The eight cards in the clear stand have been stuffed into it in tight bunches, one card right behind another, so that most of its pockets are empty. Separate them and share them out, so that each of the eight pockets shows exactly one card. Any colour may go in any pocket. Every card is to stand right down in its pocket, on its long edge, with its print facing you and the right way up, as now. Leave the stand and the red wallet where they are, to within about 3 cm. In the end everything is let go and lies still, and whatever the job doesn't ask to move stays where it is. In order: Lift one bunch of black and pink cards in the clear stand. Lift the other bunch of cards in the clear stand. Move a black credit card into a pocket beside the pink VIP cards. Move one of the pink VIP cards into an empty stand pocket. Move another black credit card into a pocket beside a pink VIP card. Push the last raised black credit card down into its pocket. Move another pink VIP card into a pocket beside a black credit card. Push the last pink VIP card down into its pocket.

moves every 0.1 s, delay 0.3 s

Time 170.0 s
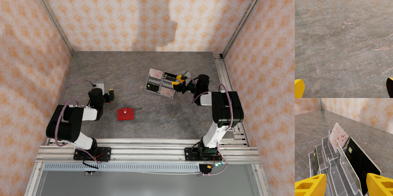C561 R541708399425524561564503577047 L429721387492547588600502508093

R509465490499514499540
R504478494496521499528
R501490501494525499507
R500501506493528500500
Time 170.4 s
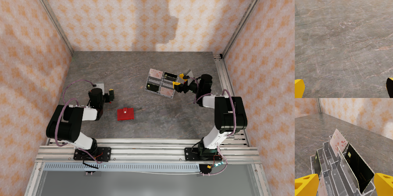C561 R544699396428522566568500574086 L429721387492547588600502508093

R504505510493531500500
R507503512495533500500
R508498512497534500500
R509495512499535500500
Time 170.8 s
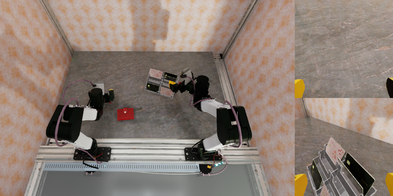C561 R540696395443525578581501558092 L429721387492547588600502508093

R510494512499535499500
R511492514500535499500
R511491516500535499500
R510494516499536500500
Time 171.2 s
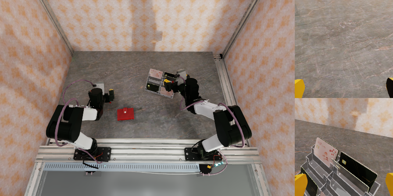C561 R537698396463528589593502538092 L429721387492547588600502508093

R510497514499535499500
R509499512499535499500
R510501511498534498500
R509507510498529498500
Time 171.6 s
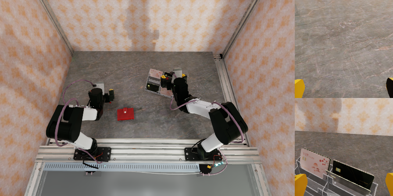C561 R536696400490528596599501510092 L429721387492547588600502508093

R509511508498524498500
R509515505498519498500
R507512504499515498500
R505508503499510498500
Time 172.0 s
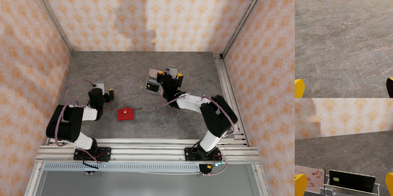C561 R534696403515528595599502484092 L429721387492547588600502508093

R503506504500507498500
R502506504500506498500
R501508504500505498500
R500506504500504499500
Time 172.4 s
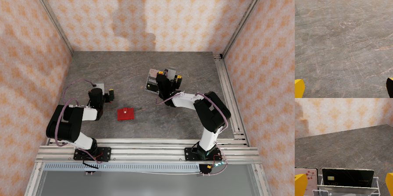C561 R536701404526529592596501472092 L429721387492547588600502508093

R500501504501504499500
R500497504502503500500
R499496504502503500500
R499495504502503500500
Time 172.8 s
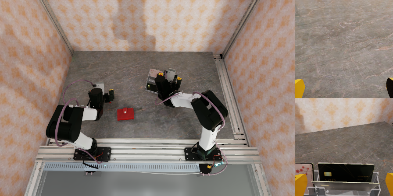C561 R536704404528530591596499471092 L429721387492547588600502508093

R499496504501503499500
R499495504
R500497503
hold
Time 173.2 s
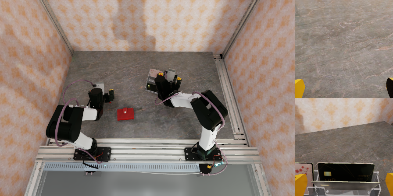C561 R536704404529529591595499470092 L429721387492547588600502508093

R502502500
R501503499
R501502499
R500502499
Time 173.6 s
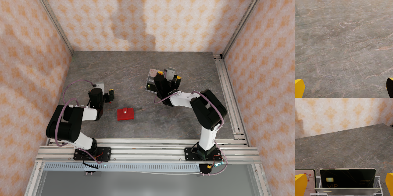C561 R536703405531528591595500468092 L429721387492547588600502508093

hold
hold
hold
hold
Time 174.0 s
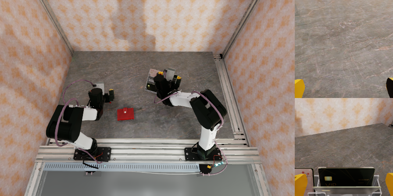C561 R536703405531528591595499468092 L429721387492547588600502508093

hold
R501502501
R501504502
R501507502
R501509502
R501507502
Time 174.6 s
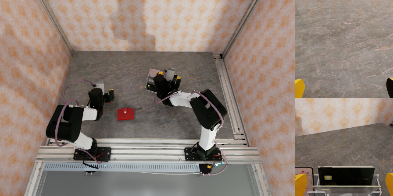C561 R536704405531529590595498468092 L429721387492547588600502508093

R502506502
R502507502502499502500
R502507501
R502507500
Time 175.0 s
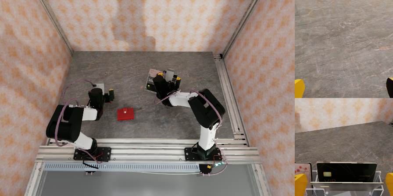C561 R536706405532530590595497468092 L429721387492547588600502508093

R502506499
R502506499
R503506499
R503506499
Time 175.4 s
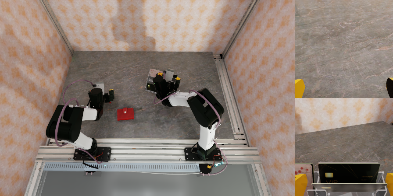C561 R535707406531529591595498468092 L429721387492547588600502508093

R501506499
R500503500
hold
hold
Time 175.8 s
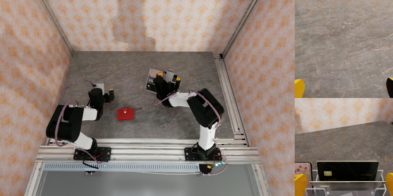C561 R536707405531528591595499468092 L429721387492547588600502508093

hold
hold
hold
hold
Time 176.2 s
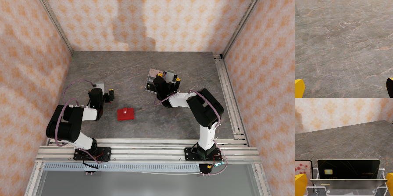C561 R535708405530528591595500469092 L429721387492547588600502508093

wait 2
R501500500500501499495
R501500500500501500495
R501500500500501500495
R500500500500500500495
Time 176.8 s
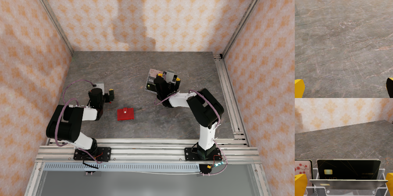C561 R535708405530529591595499469092 L429721387492547588600502508093

R500500500500500500495
R500500500500500500495
R500500500500500500495
R500500500500500500495
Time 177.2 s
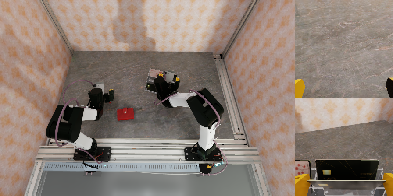C561 R536708405530529591595499469085 L429721387492547588600502508093

R500500500500500500508
hold
hold
hold
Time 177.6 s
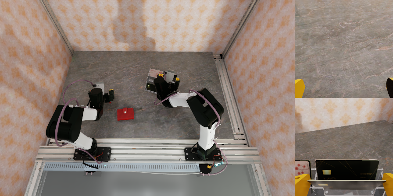C561 R536708405530529591595499469084 L429721387492547588600502508093

R501492500
R502484501
R503475501
R504466501
R503457502
R501450503
R500450502
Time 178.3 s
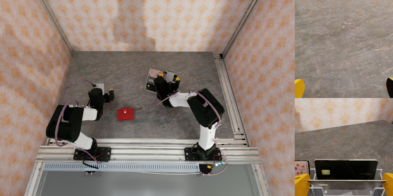C561 R536708405531530590595498469084 L429721387492547588600502508093

R500454500
R500462498
R499468496499499501500
R498476493494499503500
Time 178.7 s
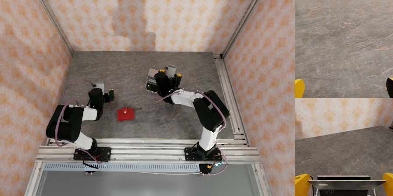C561 R537698406531529590595498468084 L429721387492547588600502508093

R497480490489499506500
R496484487484500510500
R497489484480500512500
R498503481478500512500
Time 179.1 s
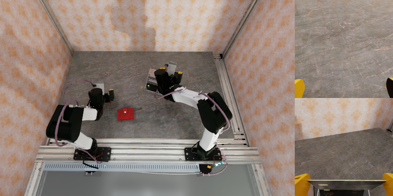C561 R537693406532533589595495468084 L429721387492547588600502508093

R500517478476501511500
R502529479480501509500
R501532482485502507500
R500532487489502505500
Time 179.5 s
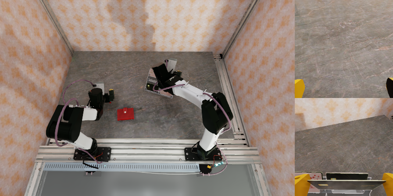C561 R535692404527550582595498470084 L429721387492547588600502508093

R500530489491502503500
R501528491493501502500
R501523493496501502500
R501518495498502502500
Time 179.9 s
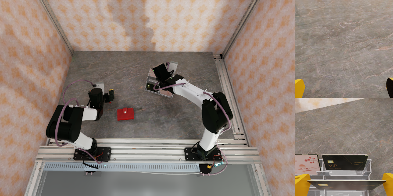C561 R534699400524562575595500469084 L429721387492547588600502508093

R499513499500502502500
R498511501501502503500
R498511500501502503500
R498511500501502503500
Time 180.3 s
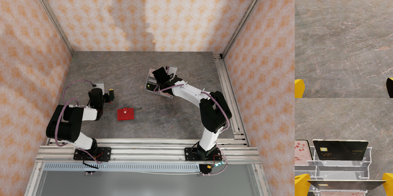C561 R535706397525565571595498469084 L429721387492547588600502508093

R498509500
R498506501
R498503500
R498502500
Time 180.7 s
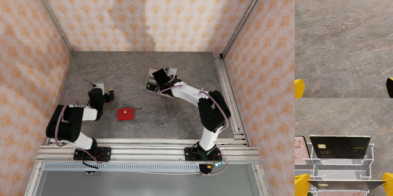C561 R535709397525566571595498469084 L429721387492547588600502508093

R498502500
R498503500
R498503500
R499502499
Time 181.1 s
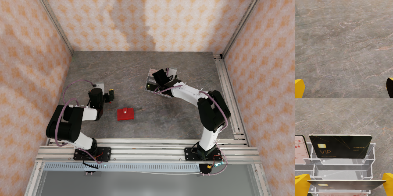C561 R535709397524565572595499469084 L429721387492547588600502508093

hold
hold
hold
hold
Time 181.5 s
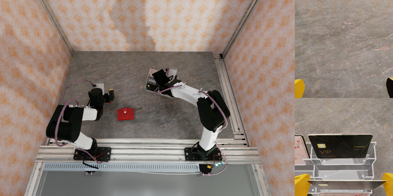C561 R535710397524565572595500467084 L429721387492547588600502508093

R499502501
R498505502
R497507502
R498507501
R499508500
R499508500
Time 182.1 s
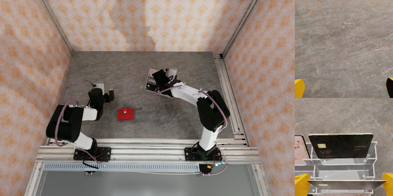C561 R535711398524565572594501467084 L429721387492547588600502508093

R499509500
R499510500
R498507500
R498507500
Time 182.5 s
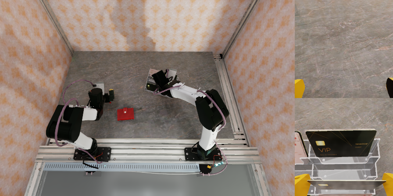C561 R535713398524566571594501467084 L429721387492547588600502508093

R498507500
R498509499
R498510499
R498506500
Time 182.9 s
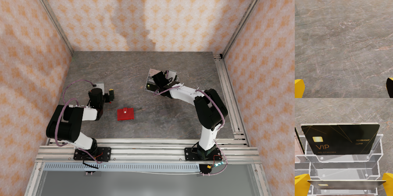C561 R535716397525566571594501467084 L429721387492547588600502508093

R497506500
R497506500
R498507499
R498505499
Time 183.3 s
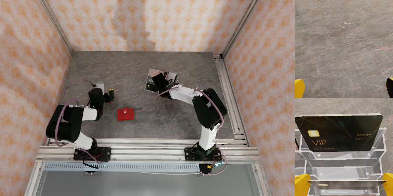C561 R535718397525566571594501467084 L429721387492547588600502508093

R498502499
R498501499
R498501499
R498501499
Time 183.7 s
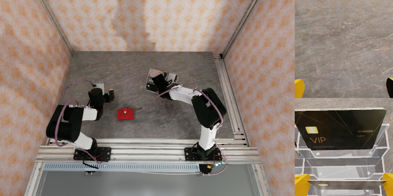C561 R535720397525566571594501467084 L429721387492547588600502508093

hold
hold
hold
hold
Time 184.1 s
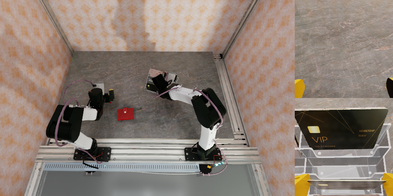C561 R534720397524566572594501467084 L429721387492547588600502508093

R501501500500500499514
R501501500500500499509
R501500500500500499506
R501498500
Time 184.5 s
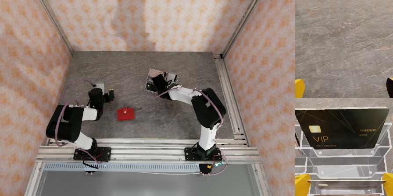C561 R534720397524566572595501467086 L429721387492547588600502508093

R501497500
R501498500
R501498500
R501498500
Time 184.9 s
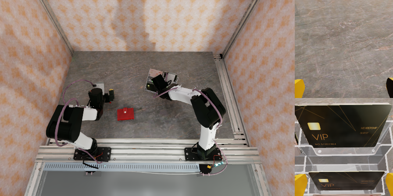C561 R534721397524566571595500467093 L429721387492547588600502508093

R499484496
R498471491
R499464488502497500500
R500456489505494501500
R505458493510489501500
R508472493511483499500
R507482496512479499500
R501481501514476501500
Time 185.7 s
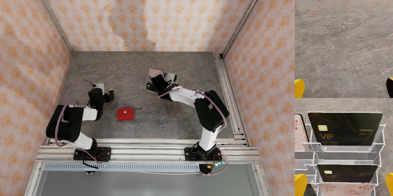C561 R533714394522565573596501471093 L429721387492547588600502508093

R499474506516474503500
R496469507518473504500
R493467507519472505500
R492467506520471505500
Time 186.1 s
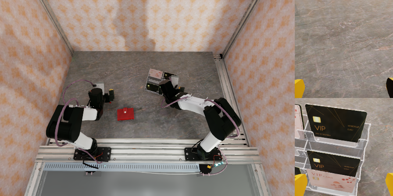C561 R538715389512560580599498487093 L429721387492547588600502508093

R492468506520470505500
R492468507520469505500
R492468509518468506500
R491468510517466507500
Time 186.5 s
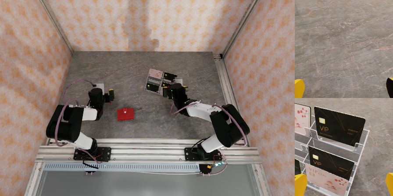C561 R542714388494551586600499508093 L429721387492547588600502508093

R491469510517465508500
R490474508515464507500
R489483505513463506500
R490486503512463505500
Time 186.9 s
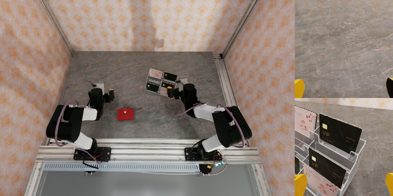C561 R546710392471541586595503531093 L429721387492547588600502508093

R489481504514464506500
R489474506516464506500
R484473507515469505500
R481476505513475504500
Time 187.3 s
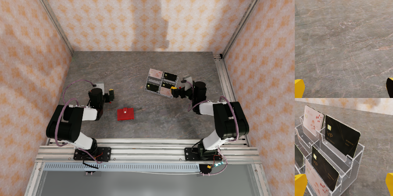C561 R549714394448537577584508553093 L429721387492547588600502508093

R481479503511481503500
R483483502509485502500
R485484504508488501500
R486484506508489501500
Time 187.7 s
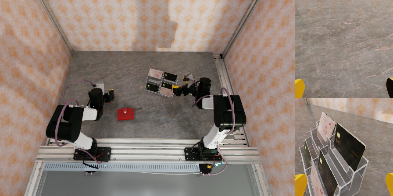C561 R546711397433530568573507568093 L429721387492547588600502508093

R486485506508490501500
R487487504507490501500
R489487501506491501500
R491485501506492501500
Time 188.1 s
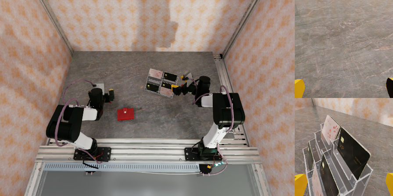C561 R544711399430528565569506572093 L429721387492547588600502508093

R492485500506493501500
R492486500506493502500
R492486500506493502500
R494487500505493501500
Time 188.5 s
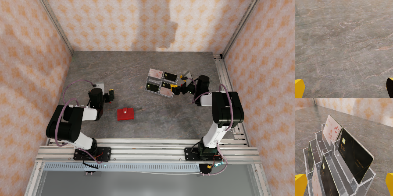C561 R543711399429528564568506573093 L429721387492547588600502508093

R495491500504495501500
R497496499502497500500
hold
hold
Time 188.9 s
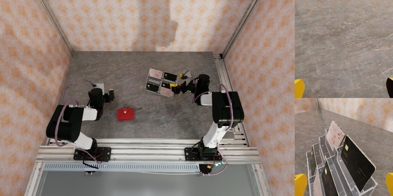C561 R542708400426525562565503576093 L429721387492547588600502508093

R501502500
R501502500
R501502500
R501502500
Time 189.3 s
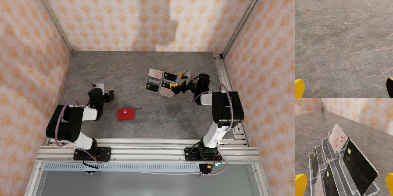C561 R541707399424524561563502578093 L429721387492547588600502508093

R501502500
R501502500
R501502500
R501502500
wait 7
R499501501
R496500502
R497500502
R497500502
R499500503
R499500503
R499499503
R499498503
R499498502
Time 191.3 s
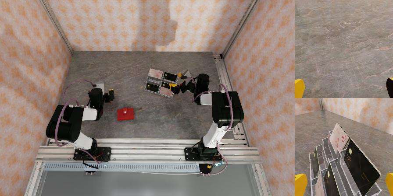C561 R540707399424524561563502578093 L429721387492547588600502508093

R499498502
R500498502
R500498501
hold
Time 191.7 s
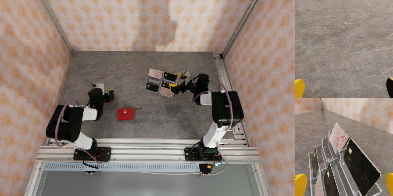C561 R540707400425524561563502577093 L429721387492547588600502508093

hold
hold
hold
hold
